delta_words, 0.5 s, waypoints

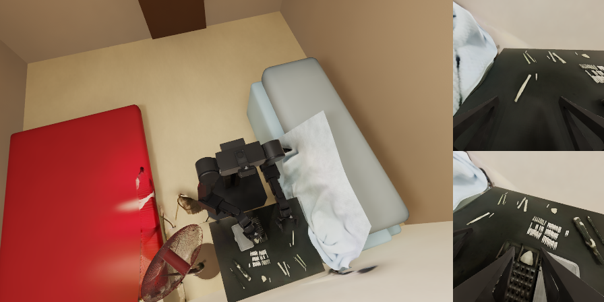R 200 1489 4, 54 54 -64, -78 3 -63, 42. L 424 1538 73, 27 37 -89, -96 1 -28, 99. Camera 1591, 0 92 38, 100 0 0

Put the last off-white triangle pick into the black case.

R right 28 down 41 near 188 tipaway 15 cw 6 tipleft 11 close 1
